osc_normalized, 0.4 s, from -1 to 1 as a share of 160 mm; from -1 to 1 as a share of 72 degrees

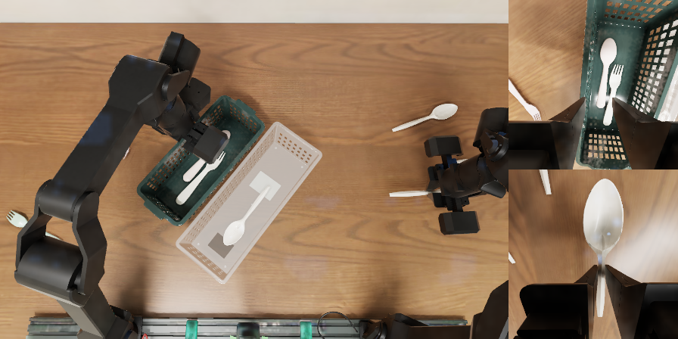R 296 -373 79, 1 -1 -100, -100 -7 -1, 7. L 390 137 121, 5 -4 -100, -53 -85 1, 32. Camera 150 -6 753, 27 1 -96, 2 -100 0

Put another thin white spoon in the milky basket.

[-0.002, 0.627, 0.268, -0.009, -0.011, 0.192, 1.00, 0.270, 0.694, -0.035, 0.010, 0.035, 0.239, 0.26]
